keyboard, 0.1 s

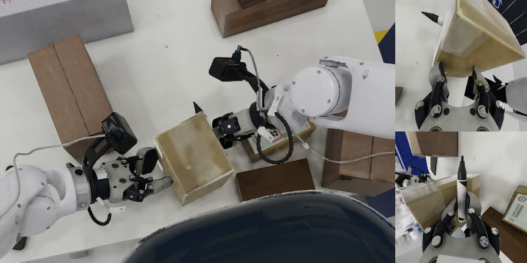R 31 909 257, -71 70 -11, 64 70 32, 16. L -65 912 190, 88 40 27, 44 -46 -77, 56. Camera 1045, 0 96 28, 100 0 0

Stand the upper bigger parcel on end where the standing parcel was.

R> f6 w1 x16 L> f5 w1 k1 l1 x1
